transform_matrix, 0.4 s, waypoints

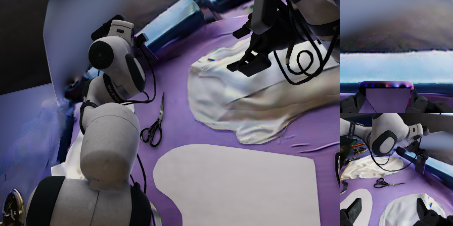R 623 -95 312, 10 89 -44, 97 -18 -13, 89. L 843 301 157, 59 28 -76, 39 -92 -3, 74. Camera 262 -246 893, 34 45 -83, 1 -88 -47
right matrix: 0.197 0.975 0.104 0.623 0.411 -0.178 0.894 -0.095 0.890 -0.133 -0.436 0.312; gripper: 0.089
left matrix: 0.705 0.395 0.589 0.843 0.283 -0.918 0.277 0.301 0.650 -0.029 -0.759 0.157; gripper: 0.074

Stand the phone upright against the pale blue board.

right matrix: 0.197 0.975 0.104 0.623 0.412 -0.178 0.893 -0.095 0.890 -0.133 -0.437 0.312
left matrix: 0.706 0.391 0.591 0.855 0.284 -0.920 0.270 0.308 0.649 -0.023 -0.760 0.130; gripper: 0.033
